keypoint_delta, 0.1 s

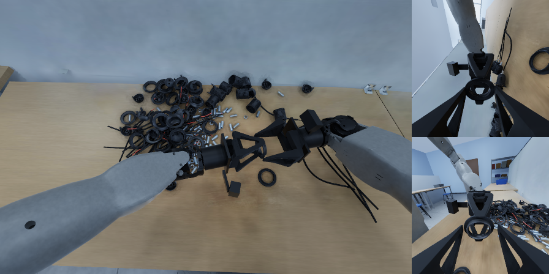R 143 445 179, -98 0 -20, -20 9 98, 66. L 128 445 174, 98 0 20, 2 100 -9, 55. Base. Head 0 62. Camera 573, -1 91 42, 100 1 0

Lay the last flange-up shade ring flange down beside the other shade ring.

R492502496502499493498501501 L500500500499489501500512499
